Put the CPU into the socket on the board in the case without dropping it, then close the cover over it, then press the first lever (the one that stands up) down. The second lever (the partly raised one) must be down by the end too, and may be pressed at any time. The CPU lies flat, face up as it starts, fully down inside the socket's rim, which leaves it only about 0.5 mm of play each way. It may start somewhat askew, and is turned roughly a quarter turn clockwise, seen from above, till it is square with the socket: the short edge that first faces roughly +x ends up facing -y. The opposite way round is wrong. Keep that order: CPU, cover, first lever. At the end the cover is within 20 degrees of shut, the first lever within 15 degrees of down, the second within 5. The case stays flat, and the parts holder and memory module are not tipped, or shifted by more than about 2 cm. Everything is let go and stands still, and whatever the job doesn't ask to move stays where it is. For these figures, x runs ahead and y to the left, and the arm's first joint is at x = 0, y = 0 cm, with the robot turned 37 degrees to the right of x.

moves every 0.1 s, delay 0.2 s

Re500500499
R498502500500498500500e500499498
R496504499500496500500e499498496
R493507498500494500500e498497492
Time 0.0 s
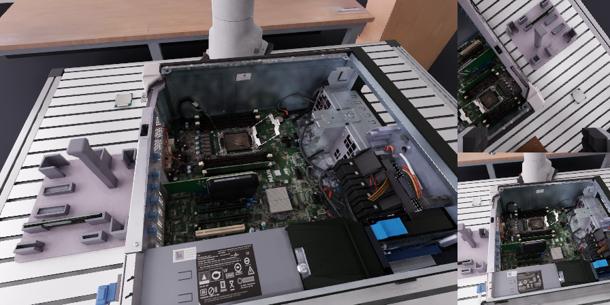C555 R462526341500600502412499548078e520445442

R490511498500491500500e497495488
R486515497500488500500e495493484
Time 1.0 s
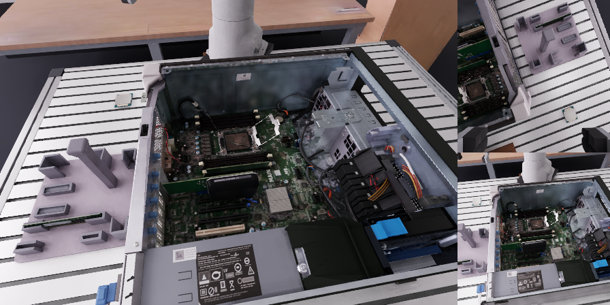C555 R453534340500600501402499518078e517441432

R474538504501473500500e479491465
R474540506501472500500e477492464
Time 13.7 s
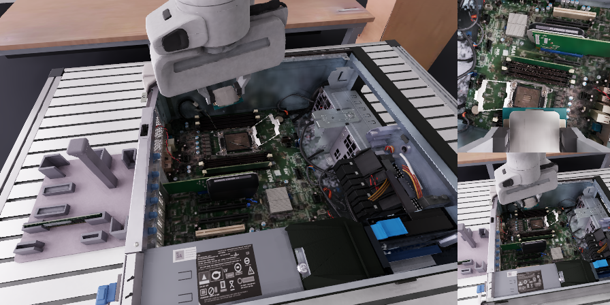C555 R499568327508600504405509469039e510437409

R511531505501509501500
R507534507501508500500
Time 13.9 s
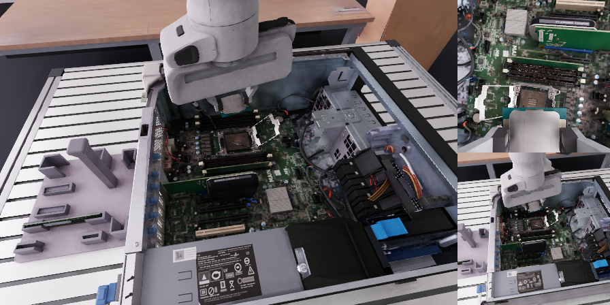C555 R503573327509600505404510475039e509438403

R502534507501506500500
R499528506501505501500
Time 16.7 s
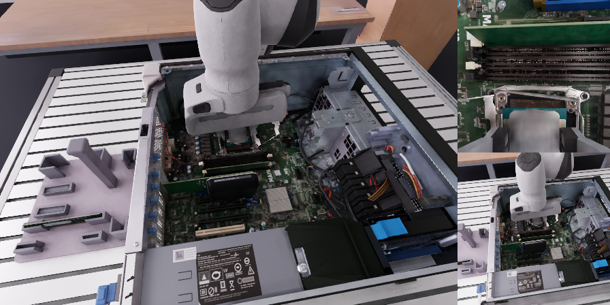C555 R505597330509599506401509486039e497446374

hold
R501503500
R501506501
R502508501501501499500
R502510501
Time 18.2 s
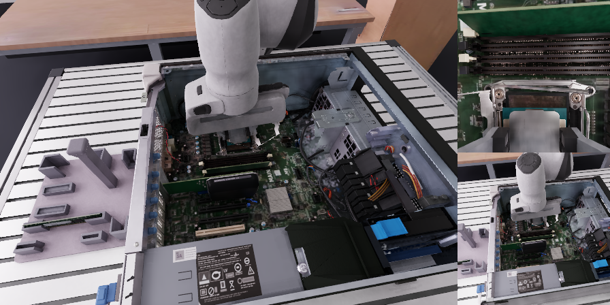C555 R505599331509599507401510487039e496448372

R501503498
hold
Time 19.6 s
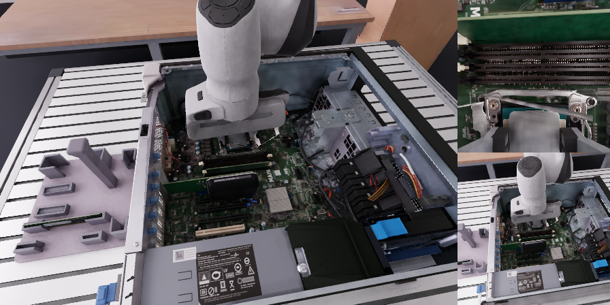C555 R505601329507600506401508487039e497449369

R497501497
R497501497
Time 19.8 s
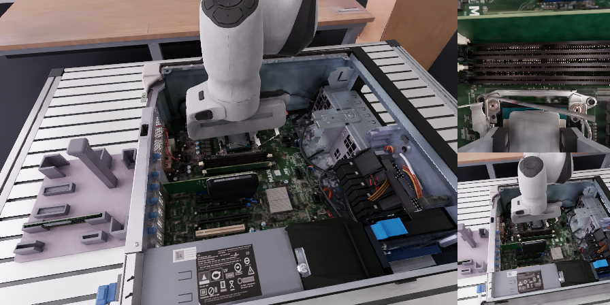C555 R505601329506600506401507487039e498449369

R497501497
R497501497
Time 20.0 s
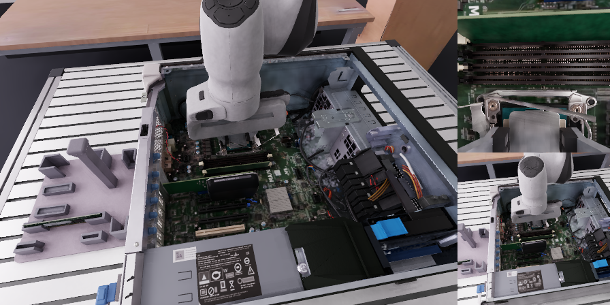C555 R505601329506600506401507487039e498449369

R498501497
R497501497
R497501497
R498501497
R498501497
R497501497
R497501497
R498501499
R499502500498501501500
R499502500497501501500
R500502501496501501500
R500502501497501500514
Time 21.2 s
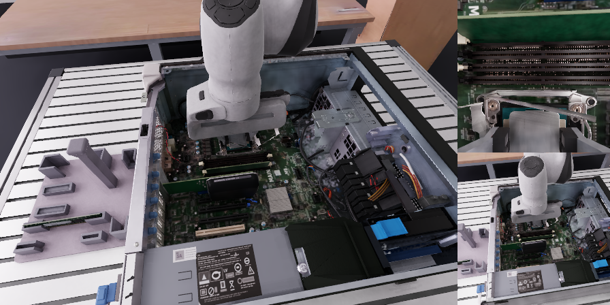C555 R505601329506600506401506487039e499449369

R500501501498501500508
hold
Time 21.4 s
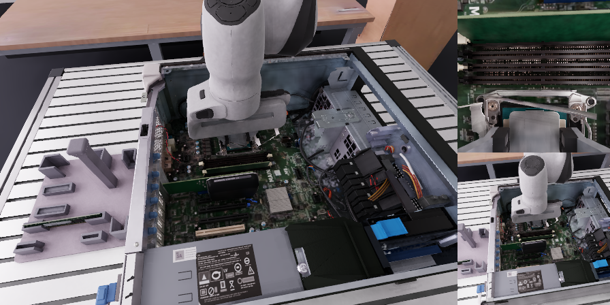C555 R505601329505600504401506487042e499449368

R501501501
R501501501
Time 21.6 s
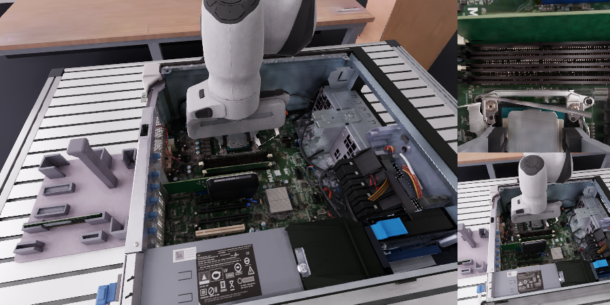C555 R505601329505600504401506487045e499449368

R501501501
R502498501
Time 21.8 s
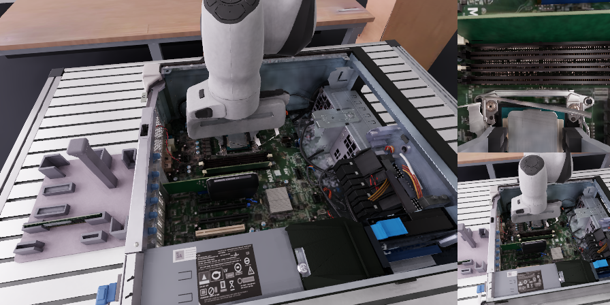C555 R505601329505600504401506487045e499449368

R502495501
R502491501
R502486501
R502480501498500500500
R503474501497499501500
R502469502
R501467506
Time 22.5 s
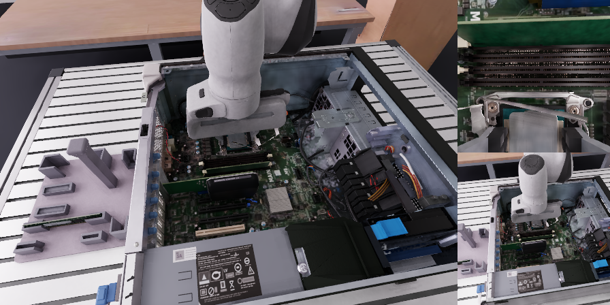C555 R505600328505600502401505487045e499449369

R501472508
R499479509
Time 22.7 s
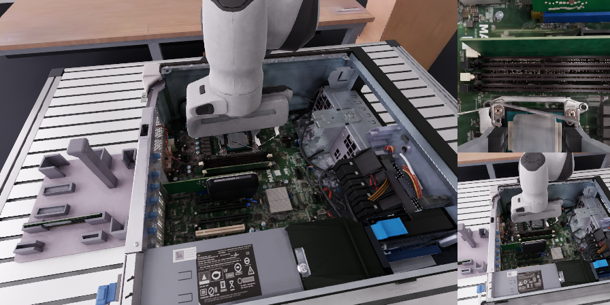C555 R505598327505600501401505486045e500447372

R498485510
R499490510
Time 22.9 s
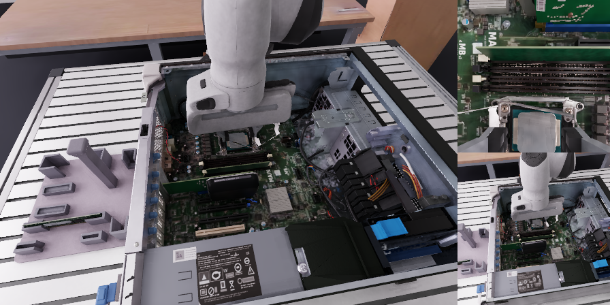C555 R506595327505600500401504485045e500445376

R499492510
R500492509
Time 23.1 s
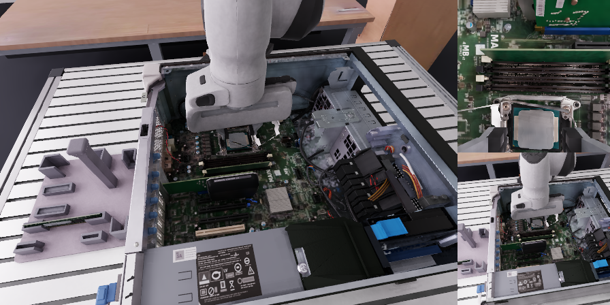C555 R505593327504600500401504485045e501444377

R499493507
R499494505
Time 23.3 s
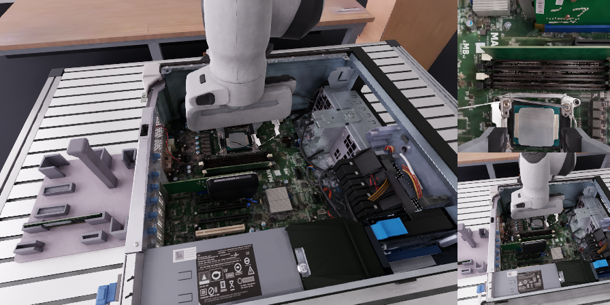C555 R505593328504600500401504485045e501444378

R499496503
R499498501
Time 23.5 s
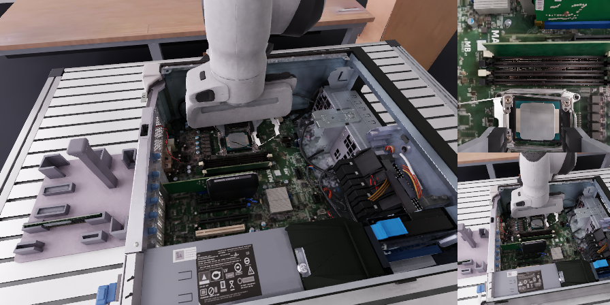C555 R505592329504600501401504487045e501443380

hold
hold
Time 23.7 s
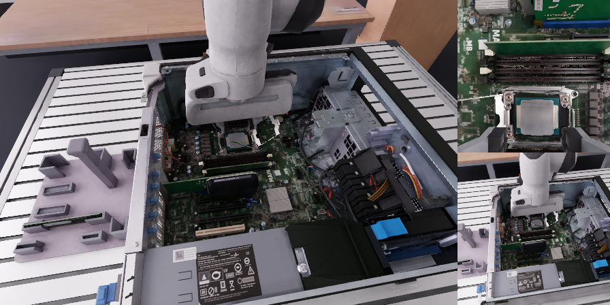C555 R505591329504600501401504487045e501443381

R500502499
R500502499
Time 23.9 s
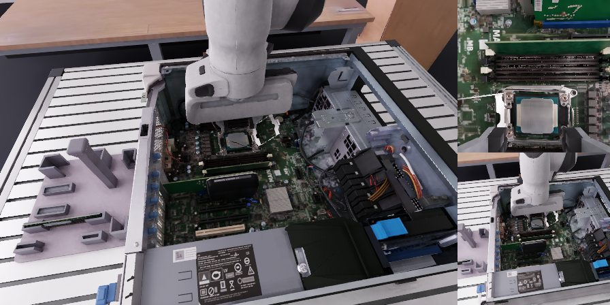C555 R505591330504600501401504487045e501442382

R500502499
R500502499
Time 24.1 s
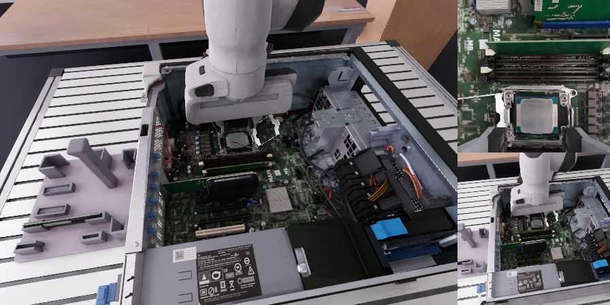C555 R505591330504600501401504486045e501442382

R500502499
R500502499
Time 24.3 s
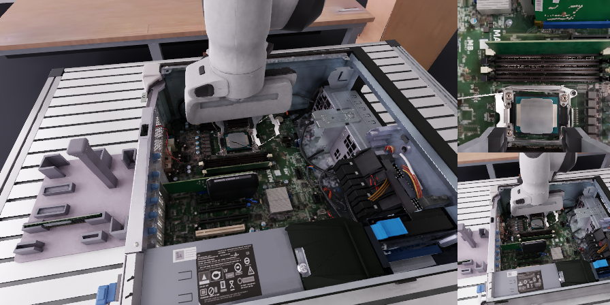C555 R505591330504600501401504486045e501442382

R500502499
R505496500500500499533
R510489500500500499533
